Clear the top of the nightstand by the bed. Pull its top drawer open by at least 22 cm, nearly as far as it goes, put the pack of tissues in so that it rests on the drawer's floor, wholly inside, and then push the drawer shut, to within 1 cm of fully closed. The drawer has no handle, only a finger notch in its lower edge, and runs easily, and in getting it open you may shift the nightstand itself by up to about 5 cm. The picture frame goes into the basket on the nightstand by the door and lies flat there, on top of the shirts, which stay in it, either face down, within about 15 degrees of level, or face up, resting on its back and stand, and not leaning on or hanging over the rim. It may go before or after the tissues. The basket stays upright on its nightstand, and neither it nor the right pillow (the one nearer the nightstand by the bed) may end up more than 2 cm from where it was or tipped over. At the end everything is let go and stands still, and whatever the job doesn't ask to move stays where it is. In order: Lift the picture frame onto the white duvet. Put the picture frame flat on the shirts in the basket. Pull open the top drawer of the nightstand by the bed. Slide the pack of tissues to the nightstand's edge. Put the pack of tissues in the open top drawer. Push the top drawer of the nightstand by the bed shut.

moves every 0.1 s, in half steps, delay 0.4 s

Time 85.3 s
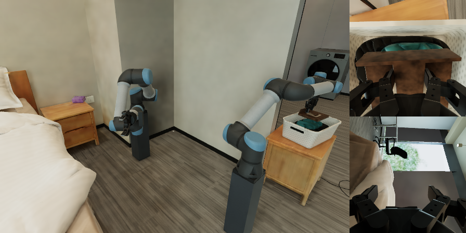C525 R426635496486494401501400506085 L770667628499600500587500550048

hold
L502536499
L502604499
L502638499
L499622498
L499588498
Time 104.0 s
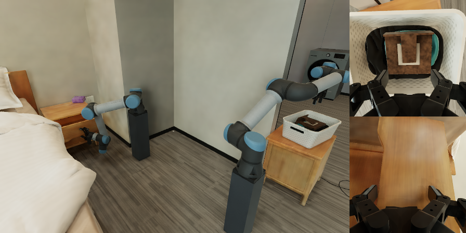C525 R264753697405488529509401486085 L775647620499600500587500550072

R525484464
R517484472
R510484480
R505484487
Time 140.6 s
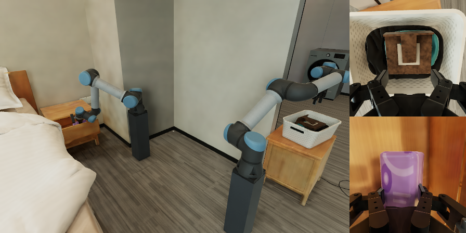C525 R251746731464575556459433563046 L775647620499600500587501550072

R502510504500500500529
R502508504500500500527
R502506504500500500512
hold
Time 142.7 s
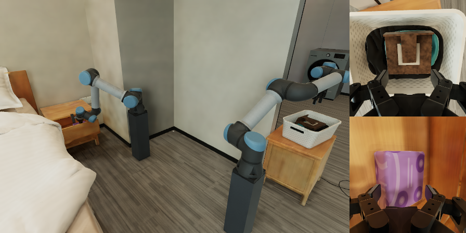C525 R253744729464575556459433563074 L775647620499600500587500550072

R504464489500500500489
R504460489500500500478
R502458490500500500485
R502464490500500500489
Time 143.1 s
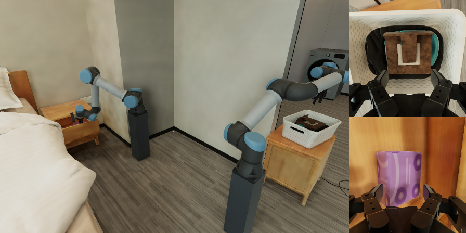C525 R254740727464575556459433563067 L775647620499600500587500550072

R502460490500500500477
R502458490500500500484
R502464490500500500489
R502460490500500500477
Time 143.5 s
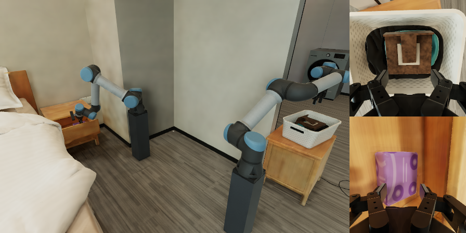C525 R255736726464575556459434563053 L775647620499600500587500550072

R502458490500500500484
R502464490500500500489
R502460490500500500477
R504458489500500500484
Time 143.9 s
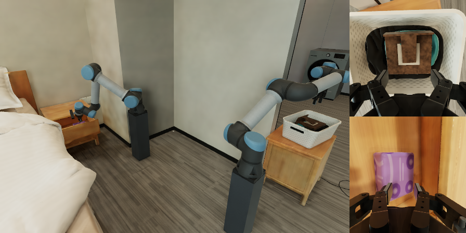C525 R255731725464575556459434563036 L775647620499600500587500550072

R502464490500500500489
R504460489500500500478
R504458489500500500484
R503464492500500500489
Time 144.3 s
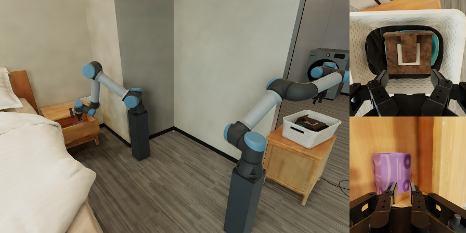C525 R255727724464575556459434563022 L775647620499600500587500550072

R503472492500500500489
R502482495
R500488496
R501492497
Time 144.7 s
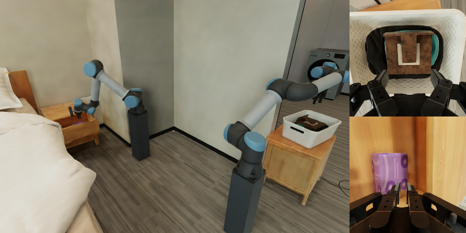C525 R255723723464575555459434563008 L775647620499600500587500550072

R501494497
R501496497
hold
hold
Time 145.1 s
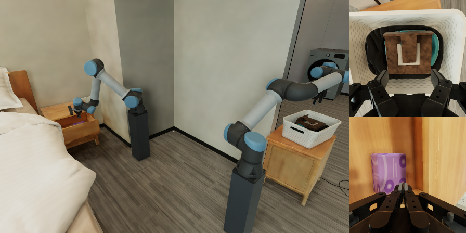C525 R256721722464575555459434563001 L775647620499600500587500550072

hold
hold
hold
R506502490503502501499
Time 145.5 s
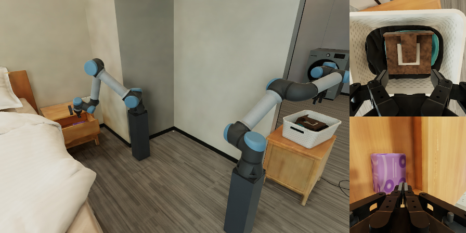C525 R256720722464575556459434563001 L775647620499600500587500550072

R524508462507506501499
R548512426512510503499
R578516385520514506499
R603516355527516509499
R619510341534514515499
R624500343536512520499
R613494361535506523499
R590492392529504519499
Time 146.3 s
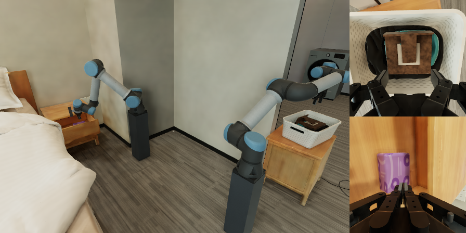C525 R260720714465572560463430561001 L775647620499600500587500550072

R562494430520500515499
R538498459512500507499
R521502479506500504499
R511506490
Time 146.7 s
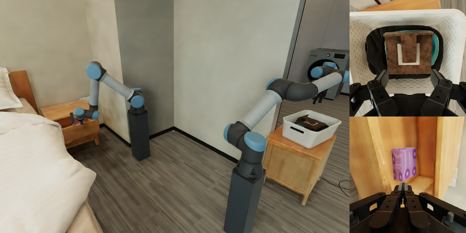C525 R274720696464560571471420553001 L775647620499600500587500550072

R507506497
R504508500
R503506501
R503506501
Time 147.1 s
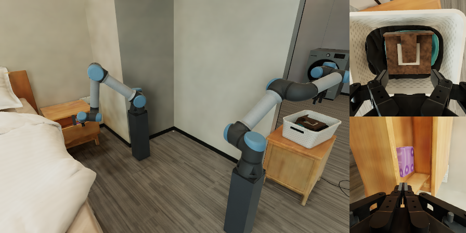C525 R279719689461553575476415547001 L775647620499600500587500550072

hold
hold
hold
hold
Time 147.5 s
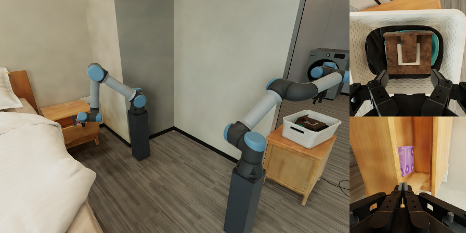C525 R280719688461553575476415547001 L775647620499600500587500550072

R495522503
R489574505
R487626511
R488640512
R492614511
R495576509
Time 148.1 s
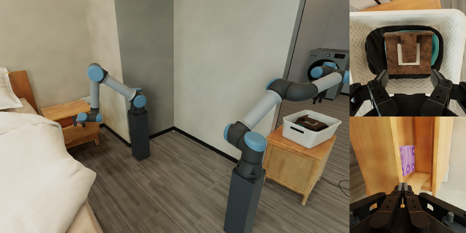C525 R280721689461553576475415547001 L775647620499600500587500550072

R496542506
R497518504
R496508502
R496502502
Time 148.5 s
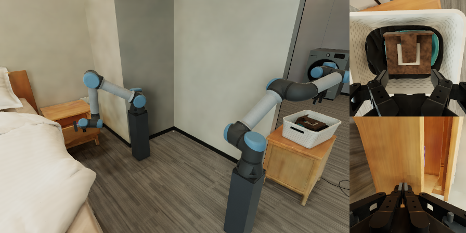C525 R279735690461553576475415547001 L775647620499600500587500550072

hold
hold
hold
hold
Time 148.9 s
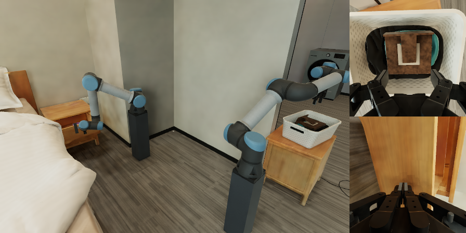C525 R279739690461553576475415547001 L775647620499600500587500550072

hold
R497500504
R493500508
R490502511
R487504515
R484504521
R479506526
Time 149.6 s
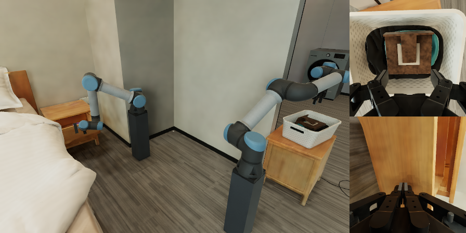C525 R279739690461553575476415547001 L775647620499600500587500550072

R475506532
R473506535
R474506533
R474506533
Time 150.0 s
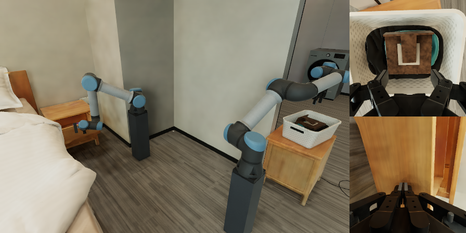C525 R277739692461553575476415547001 L775647620499600500587500550072

R473506535
R473508535
R472508538
R474508535
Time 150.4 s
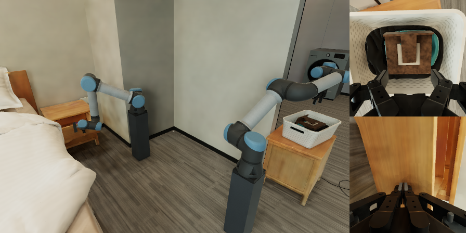C525 R274740696461553575476415547001 L775647620499600500587500550072

R474506535
R474506535
R473506535
R471508536
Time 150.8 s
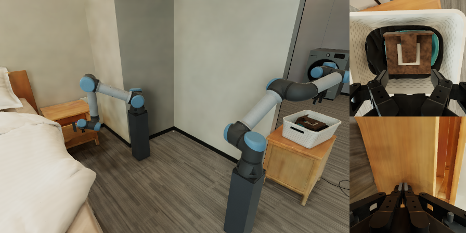C525 R271740700461553575476415547001 L775647620499600500587500550072

R474508533
R474508535
R473508535
R473508535
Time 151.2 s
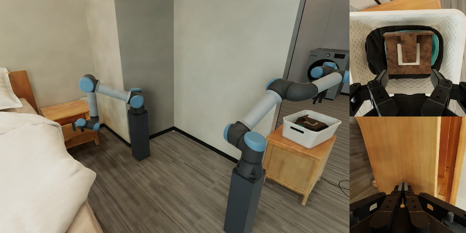C525 R267741704461553575476415547001 L775647620499600500587500550072

R472508538
R474506535
R474506535
R474506535
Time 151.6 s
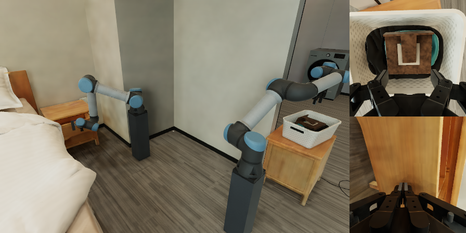C525 R264742708461553575476415547001 L775647620499600500587500550072

R473508535
R472508538
R474508535
R474508535
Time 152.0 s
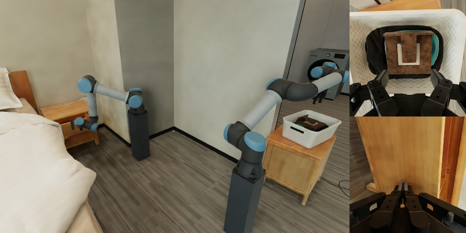C525 R260742713461553575476415547001 L775647620499600500587500550072

R473508535
R473508535
R471508536
R474506533
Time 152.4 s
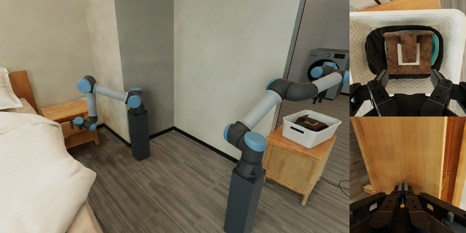C525 R257743717461553575476415547001 L775647620499600500587500550072

R474506535
R474506535
R473508535
R472508538
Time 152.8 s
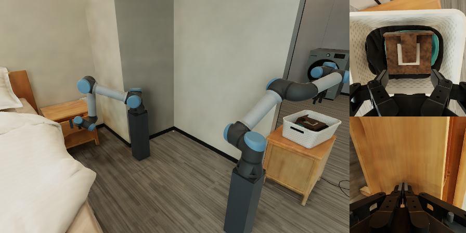C525 R254743721461553575476415547001 L775647620499600500587500550072

R474508535
R474508535
R474508535
R473508535
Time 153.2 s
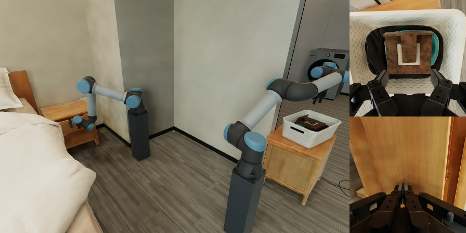C525 R250744725461553575476415547001 L775647620499600500587500550072

R471508536
R474508533
R474506535
R474506535
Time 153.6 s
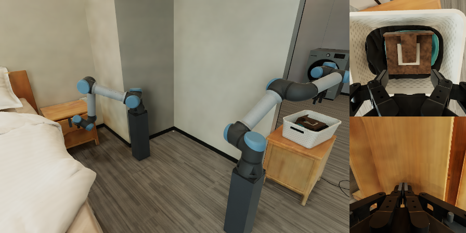C525 R247744729461553575476415547001 L775647620499600500587500550072

R480504527
R487504519
R493504512
R496504506
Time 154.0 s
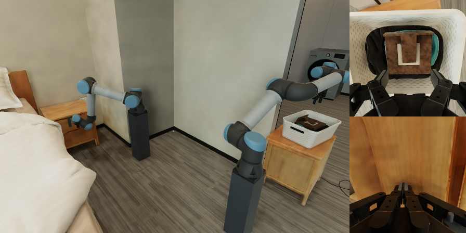C525 R243745733461553575476415547001 L775647620499600500587500550072

R499504503
R507502492
R516500483
R522498476
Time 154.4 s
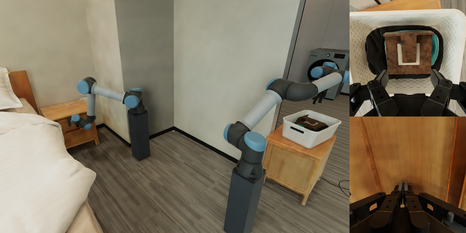C525 R241745736461553575476415547001 L775647620499600500587500550072

R525490470500500500522
R526480467500500500522
R523474469500500500522
R521466470501500502540
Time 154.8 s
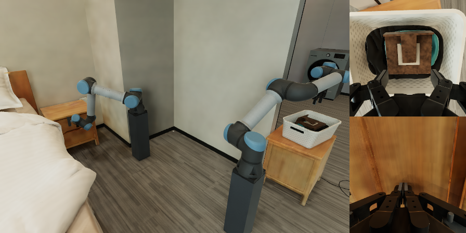C525 R242745736461553575476415547001 L775647620499600500587500550072

R519462471501500502540
R517462472501500502531
R517460472500500500540
R519458471500500500540
